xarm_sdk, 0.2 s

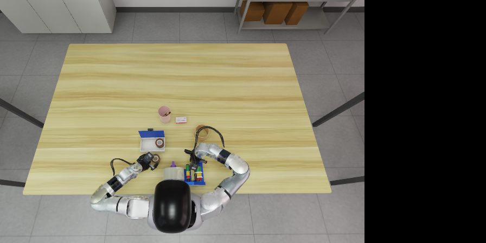R 225 -76 101, -10 26 -96, -24 -94 -23, 0. L 241 135 59, 51 -41 -76, 64 77 1, 69. Camera 14 -26 1101, 40 0 -92, 0 -100 0
right.set_servo_cartesian([224.8, -76.5, 101.3, -166.5, 9.0, -12.0])
right.set_gripper_position(0)
left.set_servo_cartesian([240.7, 135.4, 58.6, 179.4, 41.0, 140.1])
left.set_gripper_position(701)

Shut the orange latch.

right.set_servo_cartesian([223.6, -106.5, 97.7, -167.0, 10.8, -17.8])
left.set_servo_cartesian([240.7, 135.6, 58.6, 179.3, 40.9, 140.0])
